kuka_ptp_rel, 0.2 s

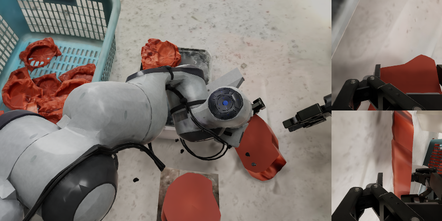R joints -29 30 -2 -116 42 97 -72, 449 -379 93, -14 84 -53, -20 50 84, 71. L joints -28 45 -20 -99 48 167 76, 507 -267 54, 32 -34 -88, 27 -86 43, 81. Camera 77 -4 954, 46 -3 -89, -7 -100 0

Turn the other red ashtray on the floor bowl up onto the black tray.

R: GRIP(70.2)
L: PTP_REL {A1 -0.04, A2 -0.16, A3 0.11, A4 -0.18, A5 0.00, A6 0.19, A7 -0.10}
L: GRIP(70.3)
